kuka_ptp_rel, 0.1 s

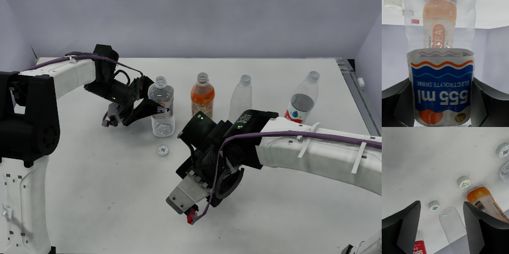R joints 55 92 68 -47 1 -88, 240 -41 108, 21 25 -94, 59 74 33, 56. L joints -9 128 101 -50 50 -110, 448 85 115, 3 -78 -62, 100 7 -4, 56. Camera -115 4 709, 63 0 -78, 0 -100 0

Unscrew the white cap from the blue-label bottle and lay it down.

R: PTP_REL {A1 0.00, A2 -0.85, A3 -0.91, A4 0.37, A5 0.01, A6 0.29}
R: GRIP(56.7)
L: PTP_REL {A1 0.03, A2 0.06, A3 0.04, A4 -0.02, A5 -0.01, A6 0.04}
L: GRIP(16.1)
